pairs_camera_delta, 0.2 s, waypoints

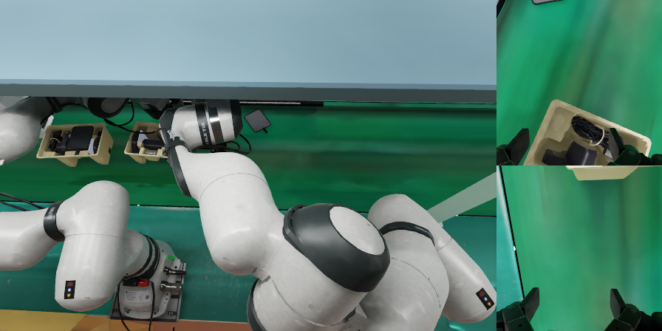R -76 -42 901, 4 47 88, 15 -87 46, 82. L -244 -129 980, 34 43 84, 27 81 -53, 89. Camera 931, -3 -46 -89

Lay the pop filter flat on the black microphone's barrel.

R: position x=+20 y=+8 z=-3 rotation rx=+0.0 ry=+0.1 rz=+0.0 grip=-1 | L: position x=+28 y=-11 z=+11 rotation rx=+1.2 ry=+1.7 rz=+3.3 grip=+1
